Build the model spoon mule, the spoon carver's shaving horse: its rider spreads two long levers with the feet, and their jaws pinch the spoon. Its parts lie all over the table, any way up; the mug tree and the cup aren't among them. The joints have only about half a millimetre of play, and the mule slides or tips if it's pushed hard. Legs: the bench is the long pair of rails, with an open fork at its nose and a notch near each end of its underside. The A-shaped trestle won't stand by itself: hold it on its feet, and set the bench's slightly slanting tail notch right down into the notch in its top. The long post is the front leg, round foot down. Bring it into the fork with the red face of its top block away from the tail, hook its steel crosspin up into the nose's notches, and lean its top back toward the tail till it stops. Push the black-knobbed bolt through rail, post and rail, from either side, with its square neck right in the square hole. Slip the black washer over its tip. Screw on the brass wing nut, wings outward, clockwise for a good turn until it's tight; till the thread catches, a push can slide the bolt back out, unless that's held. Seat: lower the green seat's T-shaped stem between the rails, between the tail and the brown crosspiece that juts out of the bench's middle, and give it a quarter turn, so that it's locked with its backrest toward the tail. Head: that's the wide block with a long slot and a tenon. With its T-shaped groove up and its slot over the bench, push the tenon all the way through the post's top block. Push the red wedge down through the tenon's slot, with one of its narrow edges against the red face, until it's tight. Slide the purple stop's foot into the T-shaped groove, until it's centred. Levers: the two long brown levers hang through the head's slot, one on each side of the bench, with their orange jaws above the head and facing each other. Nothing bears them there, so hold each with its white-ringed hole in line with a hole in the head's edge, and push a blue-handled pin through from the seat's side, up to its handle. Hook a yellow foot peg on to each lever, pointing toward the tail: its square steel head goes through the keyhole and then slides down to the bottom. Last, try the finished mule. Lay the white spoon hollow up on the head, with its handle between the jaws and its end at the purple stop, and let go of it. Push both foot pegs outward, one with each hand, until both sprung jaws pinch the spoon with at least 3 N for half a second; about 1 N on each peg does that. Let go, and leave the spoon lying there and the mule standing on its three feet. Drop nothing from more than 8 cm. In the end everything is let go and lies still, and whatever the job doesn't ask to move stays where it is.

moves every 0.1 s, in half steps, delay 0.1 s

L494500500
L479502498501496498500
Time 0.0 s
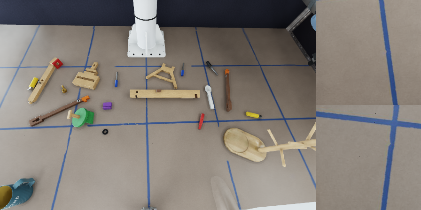C565 R301630326501600507401502483088 L705620362502600503400502509088

L453506497503492495500
L422510498505486490500
L392512503507480488500
L364514507506476484500
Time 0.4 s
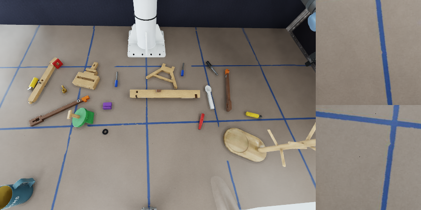C565 R301630326501600507401502483088 L701621362504600504400504506088

L343516513506472484500
L327516522503470482500
L317514529501470483500
L315510538499470484500
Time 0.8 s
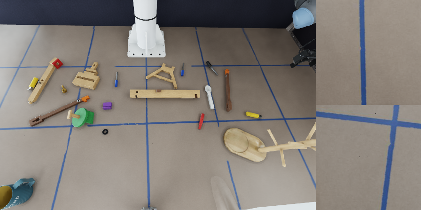C565 R301630326501600507401502483088 L686623362510599507401510497088

L319506545498470486500
L333502548496472487500
L352500548495474491500
L377498543496478493500
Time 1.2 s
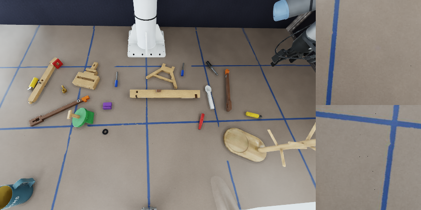C565 R301630326501600507401502483088 L661624367516598509403517483088

L410498535496484495500
L442498523497490497500
L467498514498494499500
L484500509
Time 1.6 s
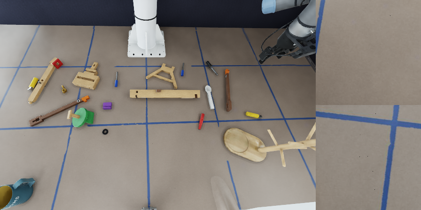C565 R301630326501600507401502483088 L649624372517598508405519476088

L491500505
L497500503
hold
hold
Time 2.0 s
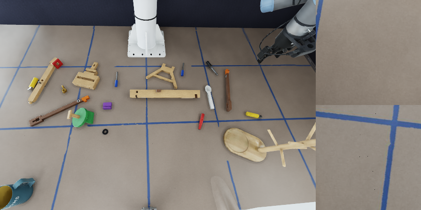C565 R301630326501600507401502483088 L648624372517598508405519475088

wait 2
L495500497
L486504494499498498500
L469508486499494498500
L448514478497490497500
L424520470495484497500
L402528465493480496500
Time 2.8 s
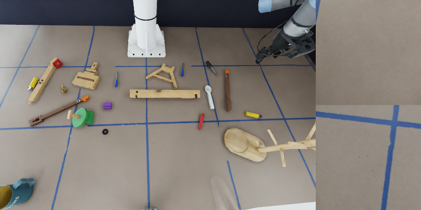C565 R301630326501600507401502483088 L644624371518598508406519473088

L378534463493476496500
L355538462491472497500
L331540467489468497500
L310542471489464499500
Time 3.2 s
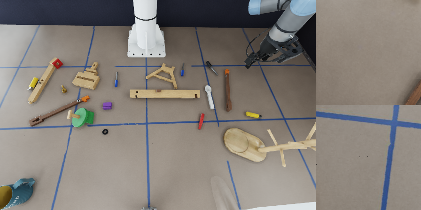C565 R301630326501600507401502483088 L631628367519598506409520463088

L290542481487462500500
L272542493486458502500
L257538505487456504500
L247534521485454506500
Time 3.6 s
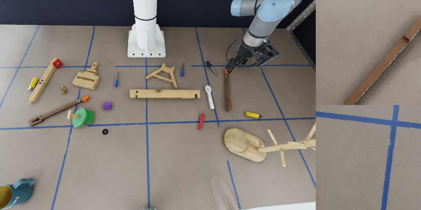C565 R301630326501600507401502483088 L606633364518598504416518449088

L239528536486454508500
L299520533490464507500
L298514543492464507500
L295508555492462509500
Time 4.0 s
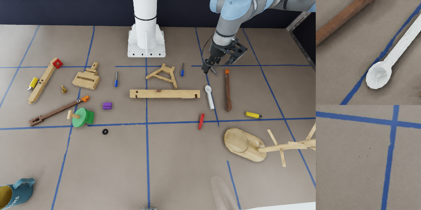C565 R301630326501600507401502483088 L577637367515599501426512433088

L280502568493458511500
L270494581493456512500
L272486591494454514500
L282480596494456514500
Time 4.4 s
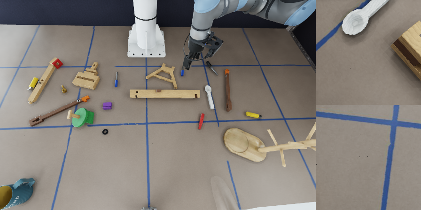C565 R301630326501600507401502483088 L552637375511599500438507422088

L299474597496458516500
L319472593498462513500
L342470587500466513500
L368472577501470510500
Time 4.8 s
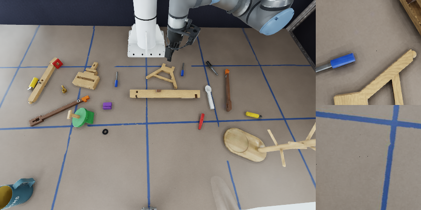C565 R301630326501600507401502483088 L527635386505600499453502412088

L395476562500476508500
L424480546500482506500
L452488529499488504500
L472492517501494502500
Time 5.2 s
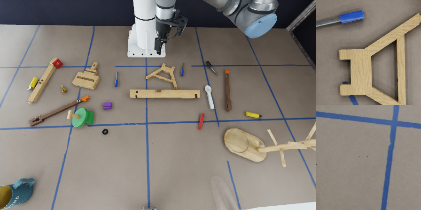C565 R301630326501600507401502483088 L514632394501600500462500407088

L486496508
L493498504
L496500501
hold
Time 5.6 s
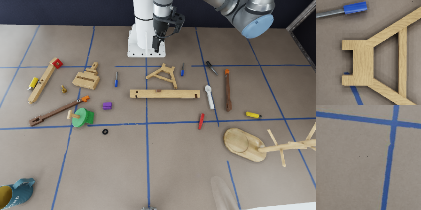C565 R301630326501600507401502483088 L511631395500600500464500407088

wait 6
L504516499
L515556495
L535612492
L562668492
L588702493
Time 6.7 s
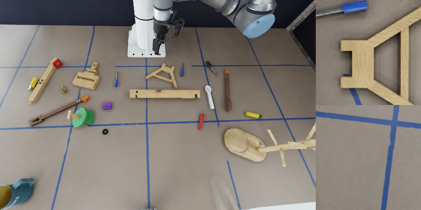C565 R301630326501600507401502483088 L512637395500600500464500407088

L603706496
L596672501
L573620501
L547574503
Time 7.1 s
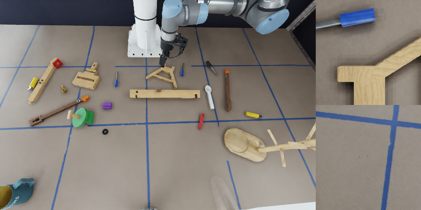C565 R301630326501600507401502483088 L523660394500600500464500407088

L526538503
L513520502
L507510502
L504506501
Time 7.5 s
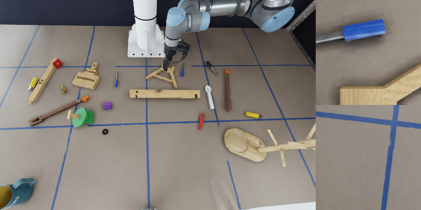C565 R301630326501600507401502483088 L527666394500600500464500407088

L504502501
hold
hold
hold
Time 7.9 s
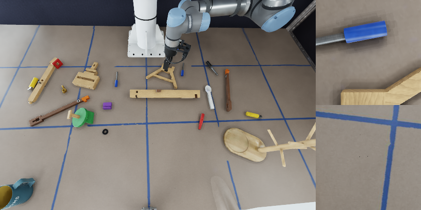C565 R301630326501600507401502483088 L527667394500600500464500407088

hold
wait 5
R500500500500500500460 L498506499500500500470
R500500500500500500460 L498512499500500500470
R500500500500500500460 L496520499500500500470
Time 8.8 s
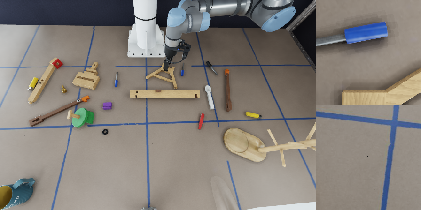C565 R301630326501600507401502483087 L528667395500600500464500407088

L496528499
R500500500500500500464 L496532499499502502478
R500500500500500500480 L496536499499502502495
R500500500500500500488 L496530499
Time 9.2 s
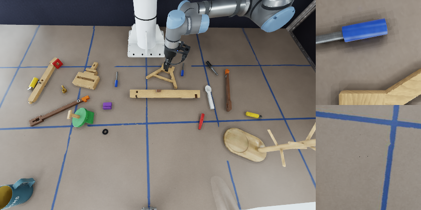C565 R301630326501600507401502483047 L527669394500600500464500407058

R500500500500500500488 L500526500
L502522499
L502518499
L502514499
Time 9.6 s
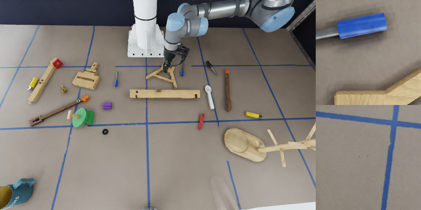C565 R301630326501600507401502483035 L526672394499600499464499407058

L502510501
L502506501499500498460
L502504501499500498460
L502504499500500500460
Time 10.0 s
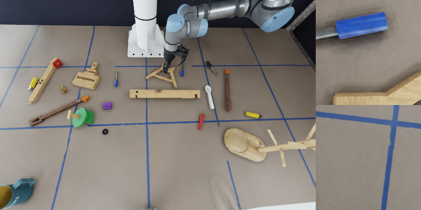C565 R301630326501600507401502483035 L527673394499600499463499407058

L502502499
L500500500502500499460
L500500500500500500462
L500500500502500499462
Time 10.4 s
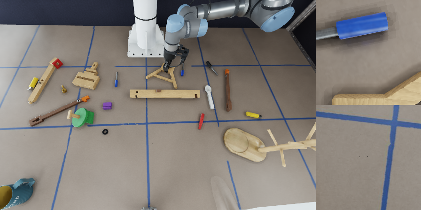C565 R301630326501600507401502483035 L527674394499600499463499407038

L500500500500500500462
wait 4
L500492500
L500486500
L500480500
L500474500
L500474500
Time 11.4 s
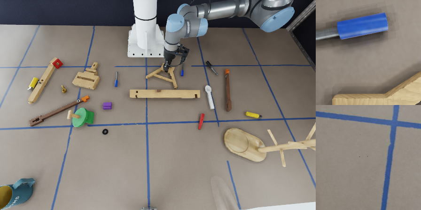C565 R301630326501600507401502483035 L527673394500600499463499407038

L499476498
L501478498
L501478498
L501480498
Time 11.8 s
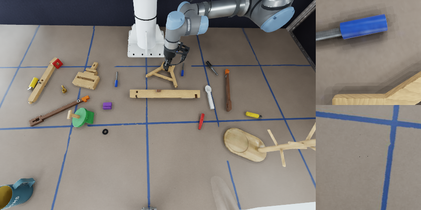C565 R301630326501600507401502483035 L527670395500600500463499407038

L501480498
L501482498
L501484498
L501484498
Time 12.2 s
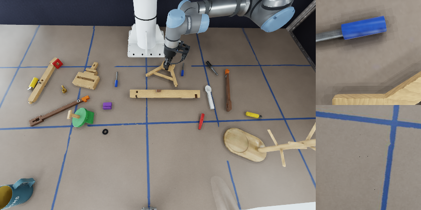C565 R301630326501600507401502483035 L527668395500600500463499407038

L501486498
L501486498
L501486498
L501488498
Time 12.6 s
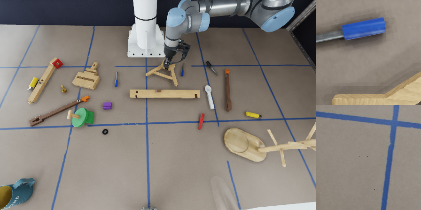C565 R301630326501600507401502483035 L527667395500600500463499407038

L501488498
L501488498
L501490496
L501490496
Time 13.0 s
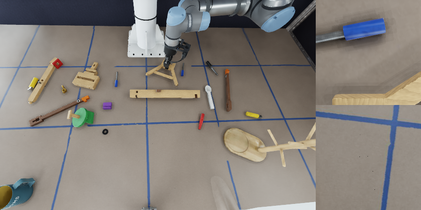C565 R301630326501600507401502483035 L527666395500600500463499407038

L501488496
L499488498
L499488498
L499488498
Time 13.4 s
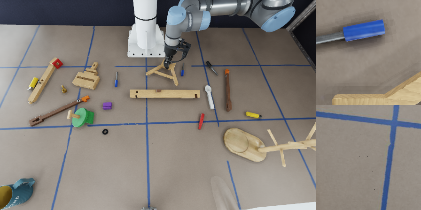C565 R301630326501600507401502483035 L527665395500600500463499407038

L499490498
L499492498
L499492496
L499494496
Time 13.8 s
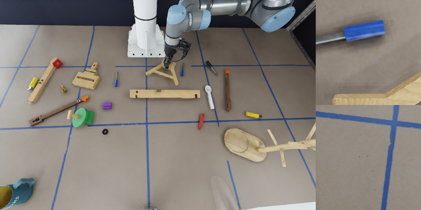C565 R301630326501600507401502483035 L527665395500600500463499407038

L499494496
L499496498
hold
hold
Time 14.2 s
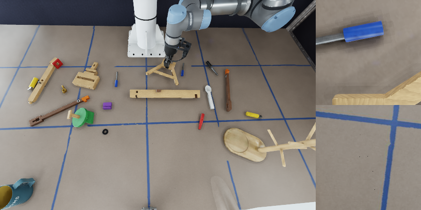C565 R301630326501600507401502483035 L527664394500600499463499407038

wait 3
L498500499500498500490
L490498495497494503490
L482496489494486508490
L470492482488478516490
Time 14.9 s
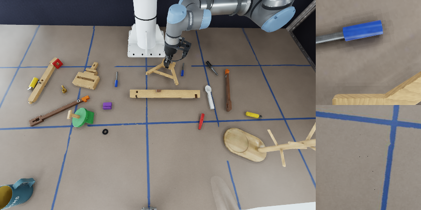C565 R301630326501600507401502483035 L526663394499600499464499407038

L457486475484468524490
L445478470480460531490
L435468463478450538490
L425456460478442546490
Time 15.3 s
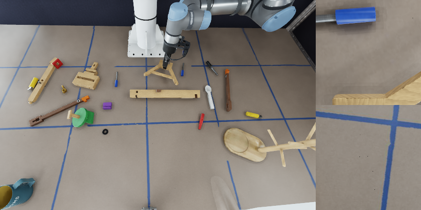C565 R301630326501600507401502483035 L521662391491599492476490403038

L420442455479434554490
L417428454481426564490
L417414454486422571490
L421400453490418580490
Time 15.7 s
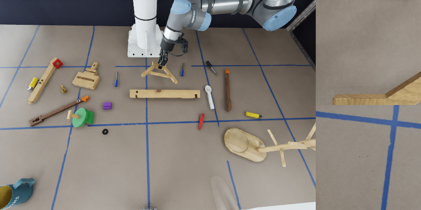C565 R301630326501600507401502483035 L512655385474594478506479402038

L428388455497416587490
L439376456502416591490
L452368458508416596490
L466362462513418598490
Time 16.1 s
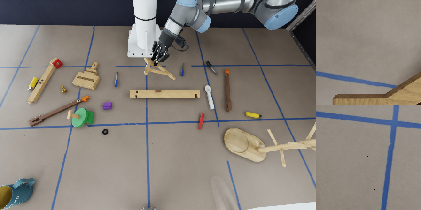C565 R301630326501600507401502483035 L502642379453580462545485412038

L479360465518422601490
L493362469521428600490
L504368472525434597490
L515376475525440593490
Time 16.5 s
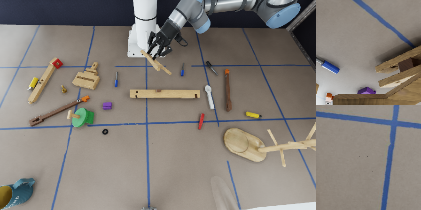C565 R301630326501600507401502483035 L499625374439560448572515432038

L523388479528448586490
L528402481525454578490
L529418485522462568490
L526436488518470555490
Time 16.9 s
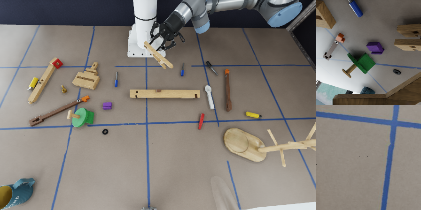C565 R301630326501600507401502483035 L501611371433542439574548453038

L521454494514480540490
L513472496510488526490
L510486499506494515490
L504494501504496507490
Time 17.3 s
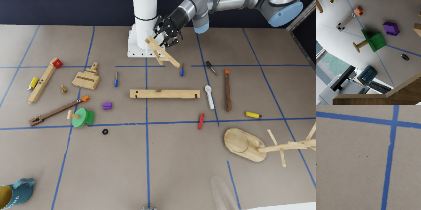C565 R301630326501600507401502483035 L503605370432533434567564463038

hold
hold
hold
hold
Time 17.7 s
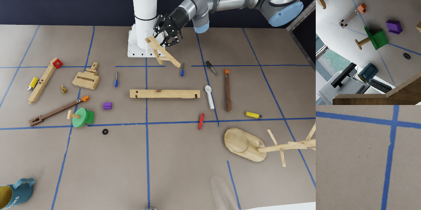C565 R301630326501600507401502483035 L504604370432532434566566465038

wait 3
L498496499501498504490
L491482492505494515490
L481464485512484534490
L470442476519476557490
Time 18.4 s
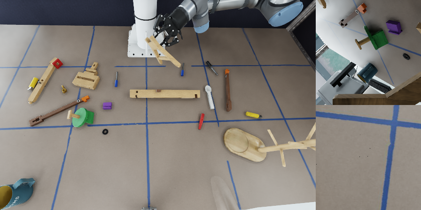C565 R301630326501600507401502483035 L504604370433532433565568466038

L461424468527468577490
L460410464534464594490
L461402461540462605490
L466400462544462612490
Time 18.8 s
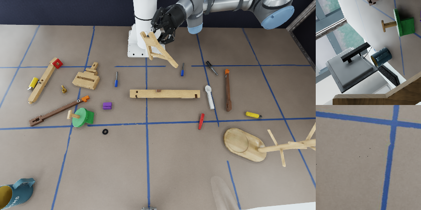C565 R301630326501600507401502483035 L499595367434520428546587481038

L473404464544464612490
L478414467540470605490
L486430473535476590490
L490448480527482569490
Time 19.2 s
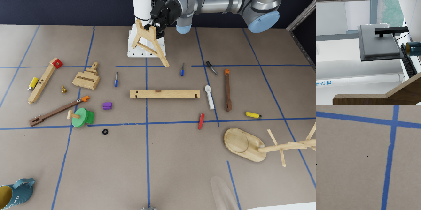C565 R301630326501600507401502483035 L496584362440504420504600502038

L494468487518488545490
L496480493510494526490
L497490497505496515490
L498494499502498508490
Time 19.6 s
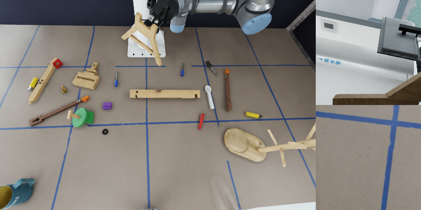C565 R301630326501600507401502483035 L495579360445498417481598510038

hold
hold
hold
R501502502501500502500
